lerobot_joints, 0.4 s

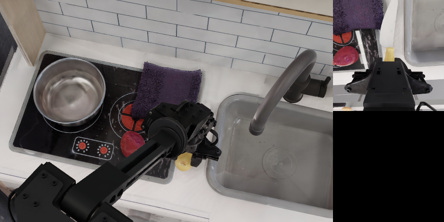R joints -20 11 31 3 48 -20, 267 -95 48, -1 2 -100, -5 -100 -2, 26. Camera 5 -131 848, 38 10 -92, 25 -97 0
{"j1.pos": -20.3, "j2.pos": 11.3, "j3.pos": 30.9, "j4.pos": 3.1, "j5.pos": 48.2, "j6.pos": -20.2, "grip.pos": 46}

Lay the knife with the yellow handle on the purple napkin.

{"j1.pos": -10.5, "j2.pos": 15.7, "j3.pos": 20.1, "j4.pos": 2.6, "j5.pos": 54.4, "j6.pos": -3.7, "grip.pos": 0}
